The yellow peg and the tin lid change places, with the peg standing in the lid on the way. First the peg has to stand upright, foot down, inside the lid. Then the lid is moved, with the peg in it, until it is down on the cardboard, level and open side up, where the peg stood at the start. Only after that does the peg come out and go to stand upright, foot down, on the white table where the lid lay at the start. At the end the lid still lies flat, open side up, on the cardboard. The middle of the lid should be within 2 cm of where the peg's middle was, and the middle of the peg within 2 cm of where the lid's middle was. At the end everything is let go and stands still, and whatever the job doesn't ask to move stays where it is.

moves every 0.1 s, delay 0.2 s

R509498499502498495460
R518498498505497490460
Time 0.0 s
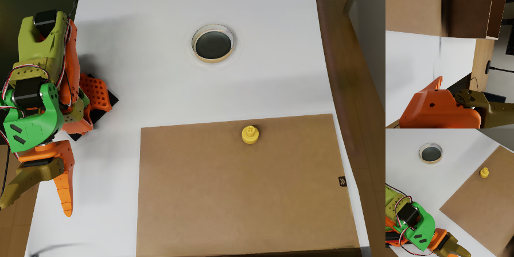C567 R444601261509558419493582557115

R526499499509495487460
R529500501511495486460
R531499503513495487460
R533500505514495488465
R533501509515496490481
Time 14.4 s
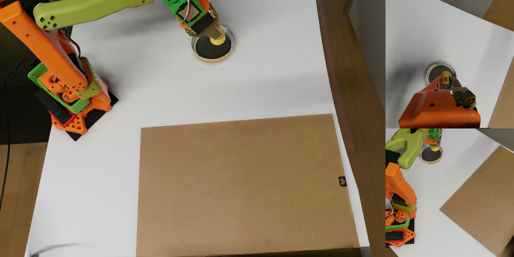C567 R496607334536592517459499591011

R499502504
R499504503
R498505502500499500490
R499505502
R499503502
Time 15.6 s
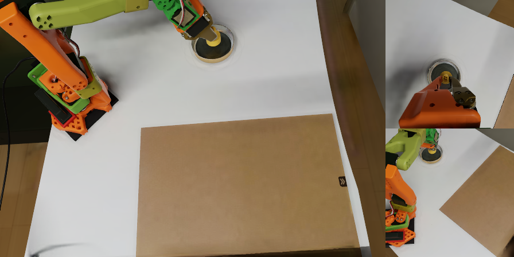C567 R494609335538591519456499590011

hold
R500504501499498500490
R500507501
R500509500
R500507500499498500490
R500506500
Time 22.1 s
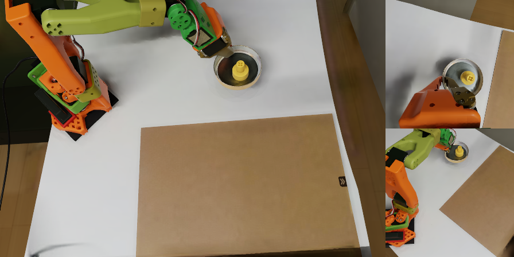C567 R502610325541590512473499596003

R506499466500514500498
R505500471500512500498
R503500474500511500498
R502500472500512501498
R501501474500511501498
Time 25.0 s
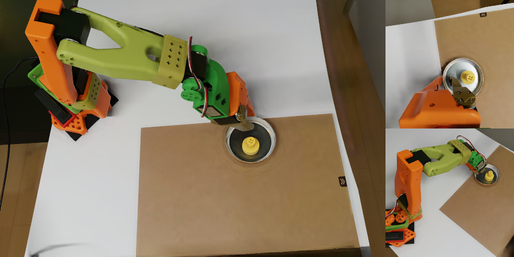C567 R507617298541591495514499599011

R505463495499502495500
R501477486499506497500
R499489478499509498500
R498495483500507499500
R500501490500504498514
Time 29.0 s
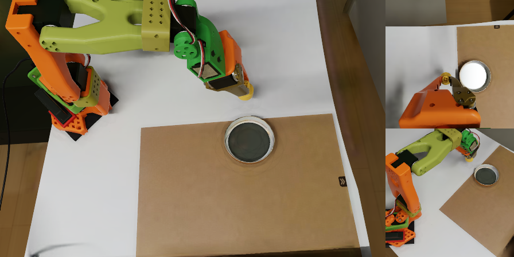C567 R506606308540591501500499600011

R495497526500489497490
R493497525500489498490
R490497532500485498490
R492497525501489498490
R491498522501490498490
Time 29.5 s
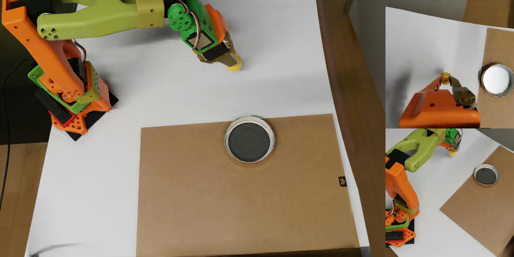C567 R502607322539591510477499597011

R489499525501487497490
R490498522501489498490
R493503514500493499490
R495507509500494498490
R496508507500495499490
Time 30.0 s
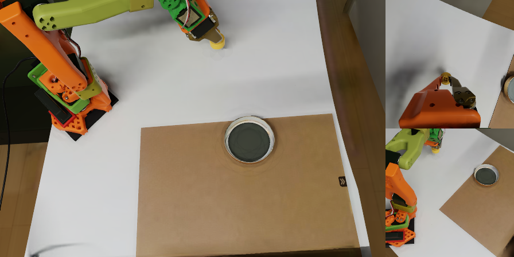C567 R496608333537591517459499591011

R496507506500496500490
R497506505500497500490
R497506503
R498507502
R498508501
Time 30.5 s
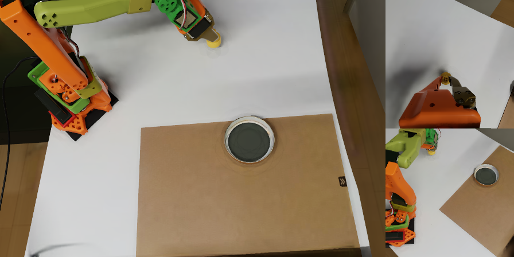C567 R495611336538590520454499589011

R498508501
R499506502
R499503502
hold
hold
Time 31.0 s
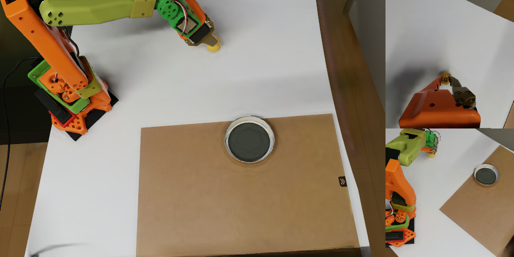C567 R495615336538590520454499589011

hold
hold
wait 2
R499501500499499500515
R500501500500499500515
R500500500500500500512
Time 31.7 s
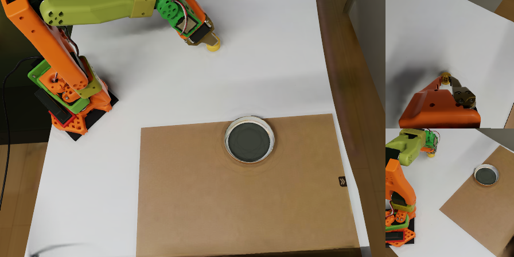C567 R495615336538590520453499589011

hold
hold
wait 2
R500489501500499499500
R501478502
R498461501501499497521
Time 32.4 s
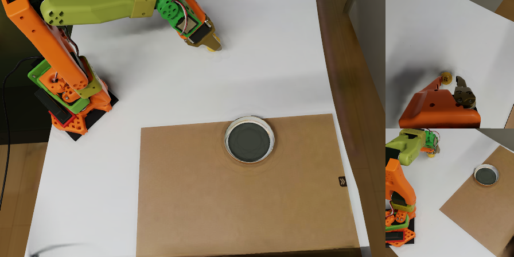C567 R494615336536591520453500588024

R494449499502499496521
R493460497502500496513
R496473498502500497500
R498485499
R501491500501500497500
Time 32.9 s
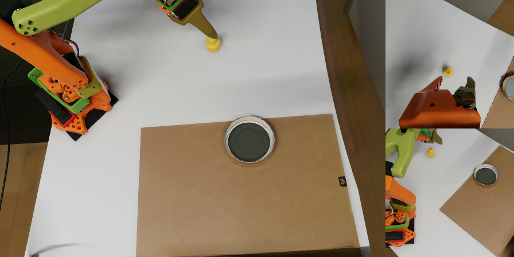C567 R491599335536591520452500588044

R500495500
R500495500
R500495500
R500495500
R500497500
R500498500
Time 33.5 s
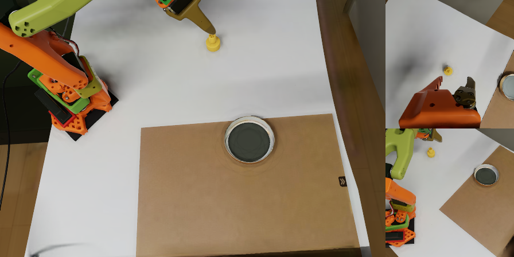C567 R491597335537591521452500588044

hold
hold
hold
hold
hold
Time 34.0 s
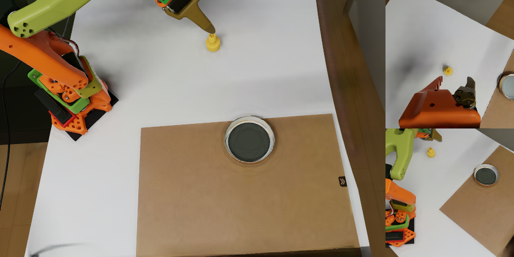C567 R491596335538590521452500588044

hold
hold
hold
hold
hold
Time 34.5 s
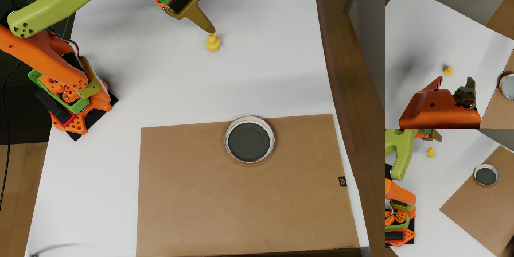C567 R491596335538590521452500588044

hold
hold
hold
hold
hold
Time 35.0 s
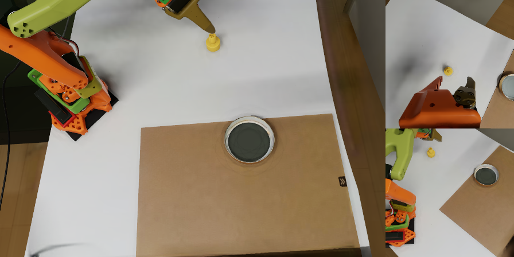C567 R491596335538590521452500588044

done
